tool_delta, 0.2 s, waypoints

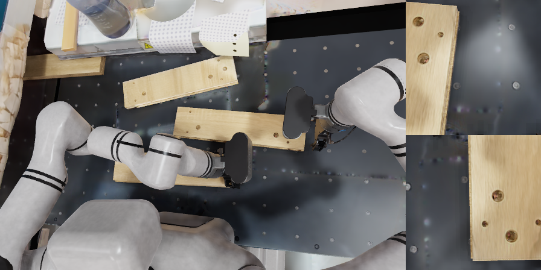R 112 702 137, -8 100 2, 16 0 99, 62. L -91 727 45, 26 97 -1, -5 0 -100, 62. Camera 751, -25 95 20, 97 26 0

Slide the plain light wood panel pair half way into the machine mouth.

R500499518500500500500 L486501500500500498500
